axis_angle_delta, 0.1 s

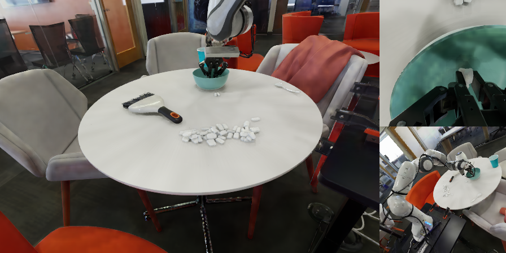R 738 -81 32, 14 -1 -99, 66 74 8, 16. Camera 184 625 371, 60 -58 -55, -73 -68 -7

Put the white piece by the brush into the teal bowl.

position: -0.3 0.0 0.3; rotation: -0.61 0.79 -0.03 0.5; gripper: 4.2
